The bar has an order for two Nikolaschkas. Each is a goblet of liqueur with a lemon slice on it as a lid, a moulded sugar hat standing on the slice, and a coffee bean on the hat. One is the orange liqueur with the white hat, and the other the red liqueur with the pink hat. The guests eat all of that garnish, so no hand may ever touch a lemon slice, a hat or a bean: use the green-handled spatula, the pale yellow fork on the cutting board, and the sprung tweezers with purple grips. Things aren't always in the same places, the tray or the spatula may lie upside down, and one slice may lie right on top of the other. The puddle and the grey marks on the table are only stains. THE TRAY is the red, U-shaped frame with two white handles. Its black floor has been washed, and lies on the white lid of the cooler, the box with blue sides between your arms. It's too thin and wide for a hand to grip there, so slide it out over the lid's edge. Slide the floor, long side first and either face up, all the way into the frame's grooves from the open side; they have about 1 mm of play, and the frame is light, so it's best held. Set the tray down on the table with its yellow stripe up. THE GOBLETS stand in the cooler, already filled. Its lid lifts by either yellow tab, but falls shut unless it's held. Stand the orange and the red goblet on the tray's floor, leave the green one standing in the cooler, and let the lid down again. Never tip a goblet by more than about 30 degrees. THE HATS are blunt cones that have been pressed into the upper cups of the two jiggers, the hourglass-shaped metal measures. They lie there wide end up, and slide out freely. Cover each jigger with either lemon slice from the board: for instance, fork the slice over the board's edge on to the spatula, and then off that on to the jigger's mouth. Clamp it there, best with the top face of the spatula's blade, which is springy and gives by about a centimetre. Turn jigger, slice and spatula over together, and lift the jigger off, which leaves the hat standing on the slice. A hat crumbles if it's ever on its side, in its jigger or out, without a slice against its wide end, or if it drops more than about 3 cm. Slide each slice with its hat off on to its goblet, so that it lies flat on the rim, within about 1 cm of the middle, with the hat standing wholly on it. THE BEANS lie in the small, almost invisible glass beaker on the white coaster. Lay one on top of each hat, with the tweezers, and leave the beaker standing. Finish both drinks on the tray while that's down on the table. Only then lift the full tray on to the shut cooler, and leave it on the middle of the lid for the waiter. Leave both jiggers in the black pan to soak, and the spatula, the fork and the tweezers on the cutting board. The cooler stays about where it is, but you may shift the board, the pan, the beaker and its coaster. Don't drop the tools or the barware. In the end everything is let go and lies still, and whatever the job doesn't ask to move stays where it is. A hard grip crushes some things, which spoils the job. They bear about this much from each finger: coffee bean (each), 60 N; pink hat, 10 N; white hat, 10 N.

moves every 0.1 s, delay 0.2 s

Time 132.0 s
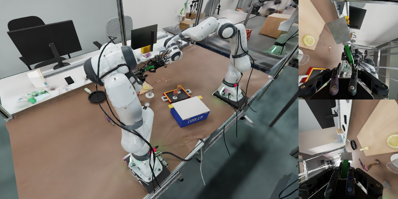C544 R488677529408526470532593483021e636588530 L495674513560514579499402519038e460577382

R517516512521485509490 L474506502509509523500
R518517510521484509490 L474507503509510524500
R518516509522484509490 L474508503509510524500
R517515508522484509490 L475508503509510524500
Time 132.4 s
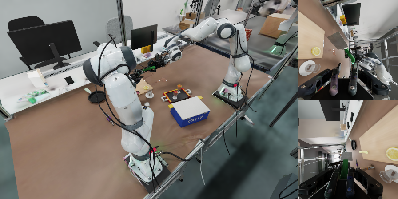C544 R491680533410524464523597506021e635589532 L487677511564523574524403510038e460577382

R517516508522484508490 L475509504509509524500
R517516508521484508490 L476510503509510524500
R518516508521484509490 L477510503508510524500
R518516508521483509490 L476510503508511523500
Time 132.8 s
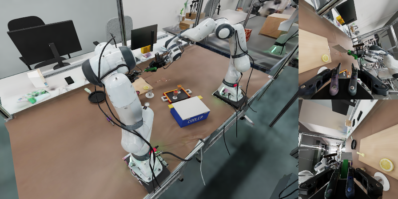C544 R494684536413525457512595530021e635590534 L478681510564534569548412498038e459577382

R519517509521483509490 L476510503509511523500
R519517509521484508490 L475510503509513521500
R518516509521484509490 L475511503509515520500
R517516508521484509490 L475512503509517518500
